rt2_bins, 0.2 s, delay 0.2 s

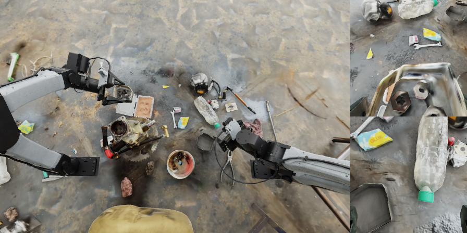R 165 -220 140, 49 45 -75, 70 -72 2, 98. L 324 246 205, -1 -83 -55, -99 -6 11, 85. Camera 60 6 850, 24 0 -97, 2 -100 1

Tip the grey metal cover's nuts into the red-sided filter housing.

0 128 128 128 128 128 128 1 115 89 145 126 126 96 75
